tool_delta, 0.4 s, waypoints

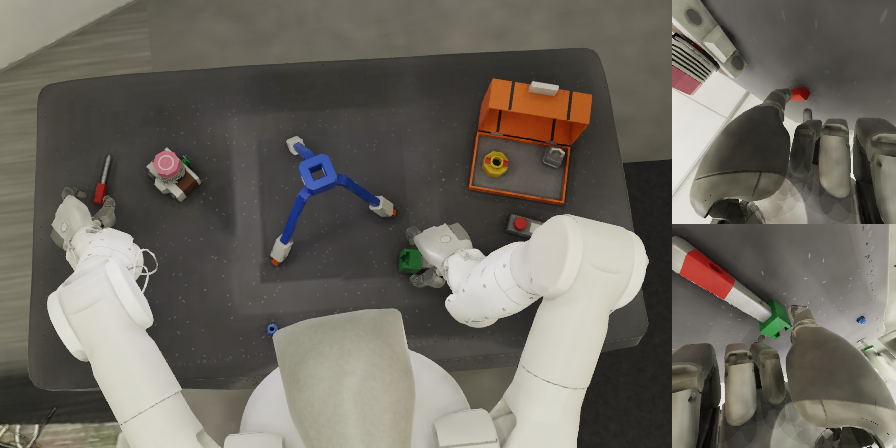R 155 1491 303, -15 99 -4, 2 -3 -100, 59, tips -55 -63 199, -52 -131 198, -23 -77 97, -4 -81 91, 15 -88 82. L -476 1510 430, 8 86 51, -98 -1 17, 35, tips -46 75 198, -44 120 197, -21 75 100, -1 76 94, 18 83 84. Camera 1538, 0 97 24, 100 0 0

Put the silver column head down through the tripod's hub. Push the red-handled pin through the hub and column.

R502500520500500501502t500500500i500500500 L501501519499500500503t500500500i500500500m500500500r500500500
